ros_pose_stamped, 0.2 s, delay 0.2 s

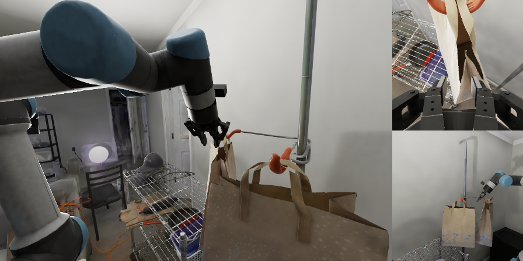R 512 -64 443, 49 34 -80, 47 -88 -9, 32. Camera 198 -420 554, 58 80 -16, 80 -59 -3
pose: {position: {x: 0.5116, y: -0.0644, z: 0.4426}, orientation: {x: -0.925, y: -0.215, z: -0.290, w: 0.117}}
gripper: {position: 0.0321}

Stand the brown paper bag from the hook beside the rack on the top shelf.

pose: {position: {x: 0.5335, y: -0.0467, z: 0.3840}, orientation: {x: -0.926, y: -0.211, z: -0.292, w: 0.115}}
gripper: {position: 0.0324}
